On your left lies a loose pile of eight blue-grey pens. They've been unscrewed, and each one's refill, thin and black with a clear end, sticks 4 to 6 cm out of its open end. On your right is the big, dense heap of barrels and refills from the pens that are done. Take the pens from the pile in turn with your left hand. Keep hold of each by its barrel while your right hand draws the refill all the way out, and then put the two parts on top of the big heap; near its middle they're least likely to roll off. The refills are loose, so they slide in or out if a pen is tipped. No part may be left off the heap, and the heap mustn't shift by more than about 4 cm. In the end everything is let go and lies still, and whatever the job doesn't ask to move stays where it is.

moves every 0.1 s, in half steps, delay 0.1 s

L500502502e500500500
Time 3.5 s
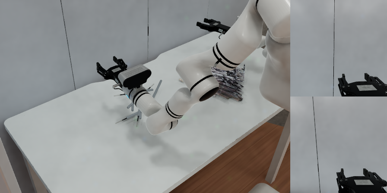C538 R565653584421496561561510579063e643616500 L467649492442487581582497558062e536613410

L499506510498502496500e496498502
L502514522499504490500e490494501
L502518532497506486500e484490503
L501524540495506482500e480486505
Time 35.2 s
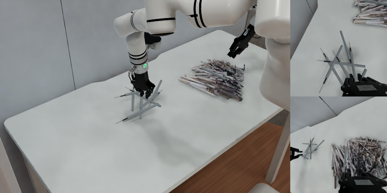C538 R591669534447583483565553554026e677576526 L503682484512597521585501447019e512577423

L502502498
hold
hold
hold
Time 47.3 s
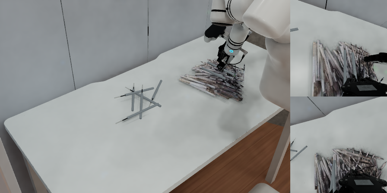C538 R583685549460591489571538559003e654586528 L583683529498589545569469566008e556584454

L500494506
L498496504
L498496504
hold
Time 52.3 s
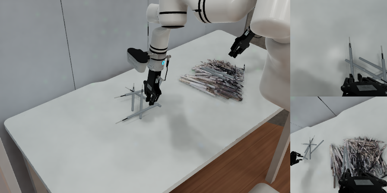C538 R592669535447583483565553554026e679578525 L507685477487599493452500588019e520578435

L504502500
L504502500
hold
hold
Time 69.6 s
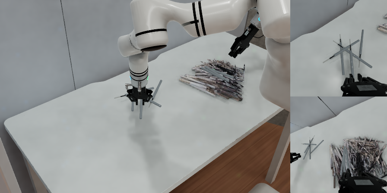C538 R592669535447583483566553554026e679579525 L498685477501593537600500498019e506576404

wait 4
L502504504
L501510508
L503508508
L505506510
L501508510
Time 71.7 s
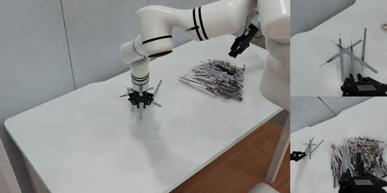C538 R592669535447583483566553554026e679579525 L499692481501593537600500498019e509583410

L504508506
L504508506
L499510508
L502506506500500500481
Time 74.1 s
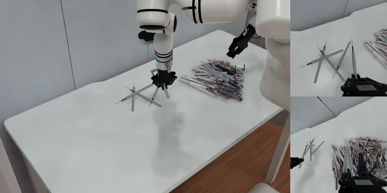C538 R589669534447583485567553552026e678579525 L522676489507593536597485520008e507569417

R463498479502500502500 L569494521499490492493
R463498479 L569494521499490492493
R465500479502500502500 L569496521501488492493e514520523
R463498481502502502500 L569498521501488492493e515526521
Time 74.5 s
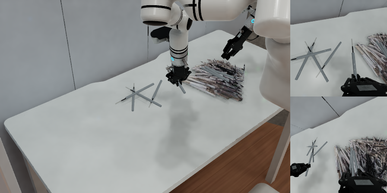C538 R582669530445583486567553551026e674578527 L537674494509593536593479531008e510571423

R464498477 L571500517501490492493
R463496479502500500500 L571500517501490492493
R463498479 L571498521501490490493
R463498479504500502500 L571500521501488490493
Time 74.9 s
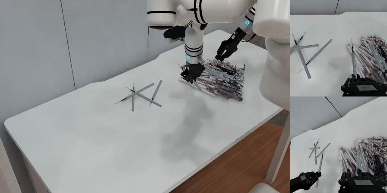C538 R576668527445583488569553550026e670578528 L549674498511592537588474539008e513575427

R463498479 L569500521503488492493
R477498484 L545500511502496496493
R479498488 L539500509500496496493
R481500489502500500500 L535502511500490496493
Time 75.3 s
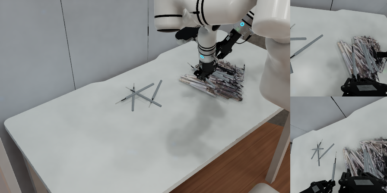C538 R570668523444582489568553550026e665578529 L560675501513591539583469546008e517579432

R479500488 L543500513500494494493
R487500489 L528500506
R487500491500500500500 L522500508500494496493
R487502491 L518502507500492498493
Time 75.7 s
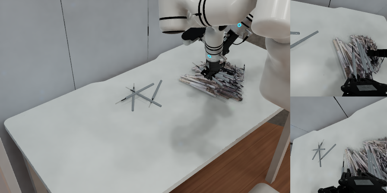C538 R567668522444582490569553549026e663578530 L567675503514591540580466549008e520581434

R487500491 L520500505502494498493
R490502493502500500500 L516500505502496496493
R492502495 L516500503500496496493
R489500489 L514502505500494496493
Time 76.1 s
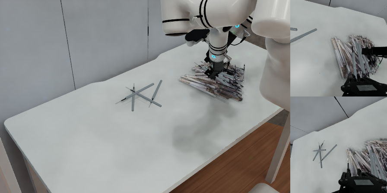C538 R565668521444582491569553549026e661579530 L570675504514590541578464552008e522583435

R487500491502500502500 L516502505500494496493
R491500491e494512498 L512500503500494498493
R496502494 L504500500
R498502496
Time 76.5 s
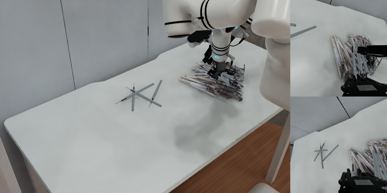C538 R563668520443582492569553549026e660580529 L572675505514590542576463554008e523584435

hold
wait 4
R491510509
R481518517
R475524516
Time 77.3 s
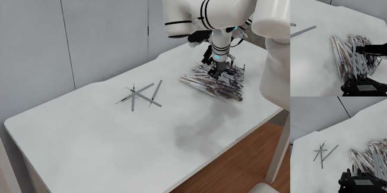C538 R561670522443582492569553550026e658582529 L572675505514590542575463554008e523584435

R473528510
R480526503498500498489
R482520499498500500489
R490510497498500500478
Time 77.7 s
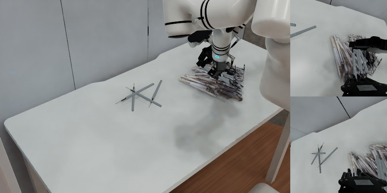C538 R557674523443582491569553550017e654585528 L572675505514590542575463554008e523584435

R496504498498502500483
R500500500500500500493
R498500500
R491500511
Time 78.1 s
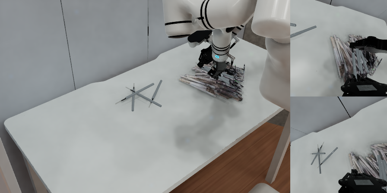C538 R557675523444582491569553549003e652586528 L572675505514590542575463554008e523584435

R482500523
R473500534
R471500538
R469500540
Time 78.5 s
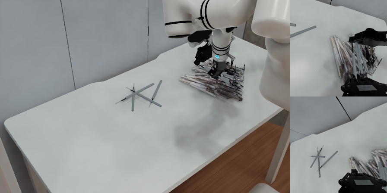C538 R552675529443582491569553550003e648587527 L572675505514590542575463554008e523584435

R467500542
R467500540
R467500538
R472502530
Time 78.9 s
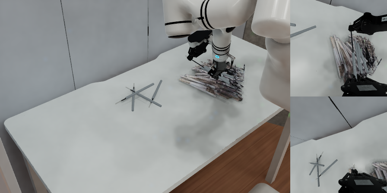C538 R546675539443582492569553550003e639588524 L572675505514590542575463554008e523584435

R476500522
R493500520498500498498 L502500504
R506500525500500496498 L503502508500498500493
R528502528500498494498 L511500521500496500493
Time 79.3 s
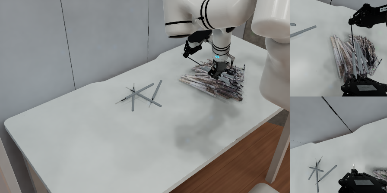C538 R544675543444583491569552550003e633588522 L572675505514590542575463555008e524584436

R542502527500496494498 L514500529500496502493
R554502526500498494498 L519500535500496502493
R560504524500498494498 L521500536
R565506519502498494498 L523500538498496500493
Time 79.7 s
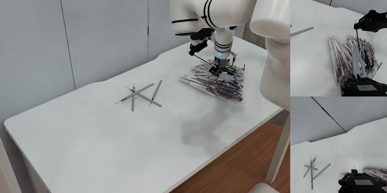C538 R554676548448585490570549552003e636587524 L575675512511590542573464558008e530585441

R567508517502498494498 L523502540
R569510515503496492498 L525504540500498502493
R569512513503496492498 L525504540500496502493
R566512507503496492498 L527504540
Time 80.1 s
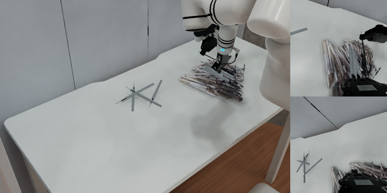C538 R566677550452587490570545555003e645586526 L578676520508591541571465561008e537584447

R568514507503498492498 L525504538500498500493
R544508505 L519502521e530486522
R538510505500498496498 L517504519500498500493e531484520
R538512501 L510504527
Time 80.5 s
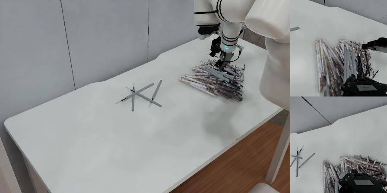C538 R575679551455589490571542556003e651586527 L581678525508591541570466562008e544584451

R540512501500500496498 L514504525500498502493
R524506502 L515502513
R518508503502498498498 L513504511
R518512501502498496498 L507508513
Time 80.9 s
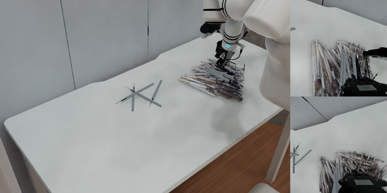C538 R581681551457590490571541557003e655586527 L583678529506591541570467563008e550583453

R520512499 L509506511500498500493
R516508501 L509506509e523492510
R516508501500498498498 L509504511e523490510
R514512501500498496498 L507504513500498500493
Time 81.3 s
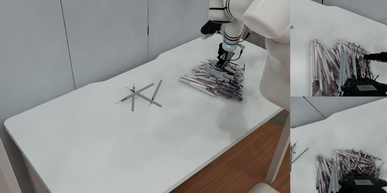C538 R584683550459590490571539558003e656587527 L583680530506591541569467564008e554583454

R510514501 L505510508
R504510498500498496498 L508510503
R502506500 L506504500
hold
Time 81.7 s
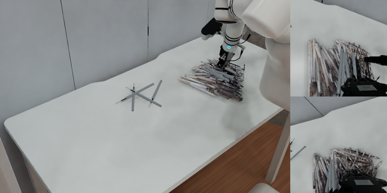C538 R585685550461591490572537559003e655587527 L584682531505591540568467565008e558583455

hold
hold
hold
R502500500500500500514 L500498502500500500514
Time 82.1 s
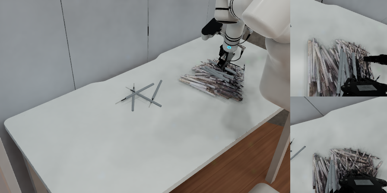C538 R585685550461591490572537559003e655587527 L584682532505591540568467565008e558583455

R502500500500500500508 L500500502500500500507
R508486499500500502505 L492492497
R512472497498500506500 L486486495
R519464491497502508516 L460482493500490500504
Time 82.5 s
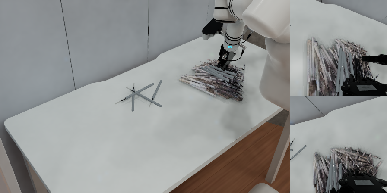C538 R586682550460591489571539559010e658586527 L584680531506591540569467565015e555582455

R519462483495502508516 L445482488500482500505
R520464475495500508511 L433484483500476500500e446470496
R518466473495502508500 L423486482500470500500e446470494
R517470465495502510500 L423484484502470498500
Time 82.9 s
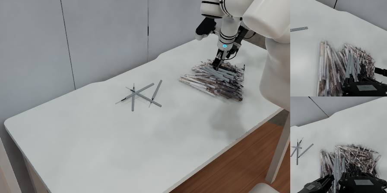C538 R589676545455588486569544558026e666583527 L575678528501591540558466574019e547579454

R515470465495502510500 L421490482502470498500
R515476465495502508500 L419494478500470498500
R510478469495502508500 L421496478500470500500
R508484476495502508500 L421498478498470500500
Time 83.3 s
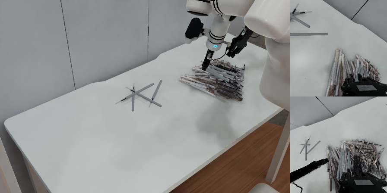C538 R592671537450585483566550556026e676581525 L559676523494591541537464586019e537576450

R505488484498502506500 L425498477498470498500
R503494492 L424500476500468498500
R500496498 L425500477500468498500
L424502474500470498500
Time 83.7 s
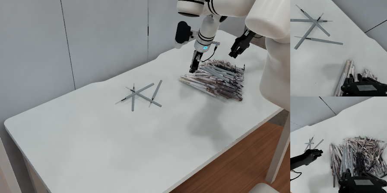C538 R592669535448583483565552555026e679581524 L546676518487592538516464592019e531575447

L426502475500470498500
L424504474500468498500
L425506477500468498500
L426506475498468498500
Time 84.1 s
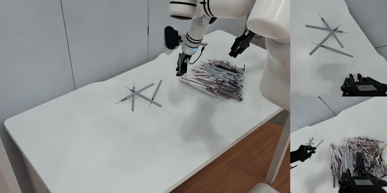C538 R592669535447583483565553555026e679581524 L532677514481592535495464593019e526576443

L426506475498468498500
L428510475500468496500
L429512477500470496500
L455508485500482498500
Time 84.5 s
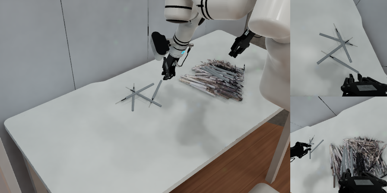C538 R592669535447583483565553554026e679581524 L518679509476592530474464590019e523577440

L463508489500484498500
L461510489500482498500
L459512485498482500500
L479510490498488498500
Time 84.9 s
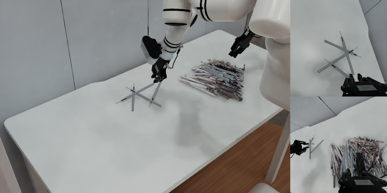C538 R592669535447583483565553554026e679581524 L510680507473593527463465586019e522578438

L484510495500486498500
L482512495500484498500
L484510495500488498500
L488508495500490498500
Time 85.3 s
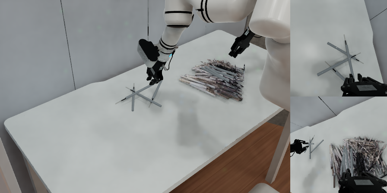C538 R592669535447583483565553554026e679581524 L506682506472593524455465582019e524579439

L488508495500490498500
L488510497498486498500
L490512497498484498500
L498508500500490498500
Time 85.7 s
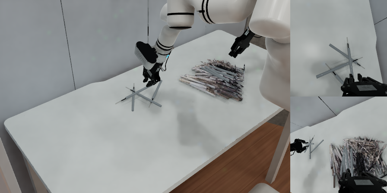C538 R592669535447583483565553554026e679581524 L503684505471593521447466578019e525581440

L502504500
hold
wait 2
L496506500
L492510499
